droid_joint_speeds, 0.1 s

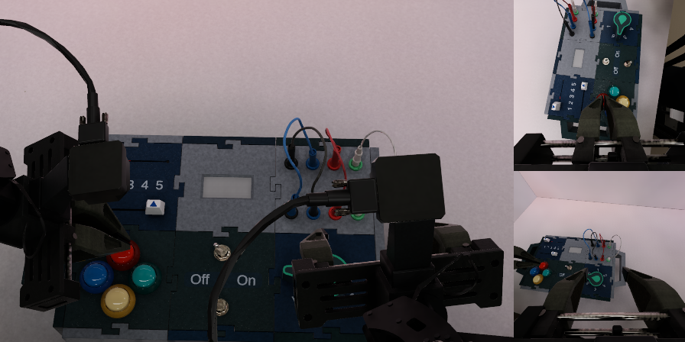R joints 73 -17 59 -65 46 110, 190 -84 194, 70 16 -70, 21 -98 0, 67. L joints -17 -12 66 -58 33 109, 189 144 117, 11 -52 -85, -98 -22 1, 0. Camera -31 -11 757, 44 4 -90, 10 -100 0

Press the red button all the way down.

[0.00, 0.00, 0.00, 0.00, 0.00, 0.00, 0.02, 0.00, 0.00, 0.00, 0.00, 0.00, 0.00, 1.00]
